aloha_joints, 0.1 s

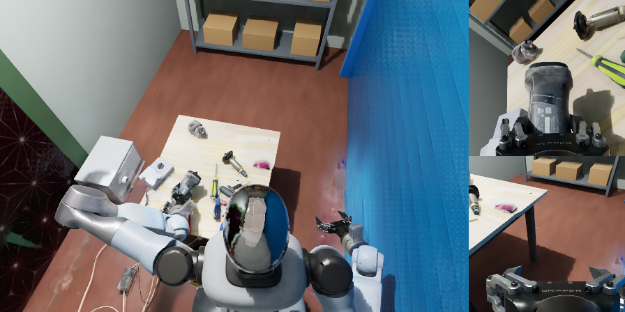R joints -113 76 72 136 20 -32 -37, 300 -335 110, 79 21 -58, 26 -97 1, 103. L joints 129 25 -43 -133 -64 8 -67, 424 309 94, 85 10 -52, -32 -68 -66, 63. Camera -171 25 1275, 55 4 -83, 3 -100 -2
[2.255, 0.442, -0.743, -2.316, -1.121, 0.133, -1.174, 0.61, -1.976, 1.327, 1.262, 2.367, 0.346, -0.554, -0.650, 1.00]

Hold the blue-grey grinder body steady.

[2.251, 0.439, -0.743, -2.317, -1.117, 0.131, -1.174, 0.22, -1.976, 1.327, 1.262, 2.367, 0.346, -0.554, -0.650, 1.00]
